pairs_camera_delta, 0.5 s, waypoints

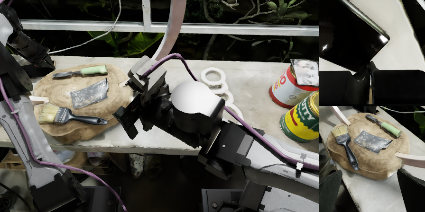R -74 -10 435, -80 -42 42, 58 -71 39, 86. L -438 -162 738, -6 21 98, 56 -80 21, 0. Camera 586, -1 -49 -87

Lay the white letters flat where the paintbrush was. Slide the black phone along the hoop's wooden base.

R: rotation rx=+0.0 ry=+0.0 rz=+0.1 grip=+1 | L: position x=+24 y=-15 z=-6 rotation rx=-2.4 ry=-10.0 rz=+5.7
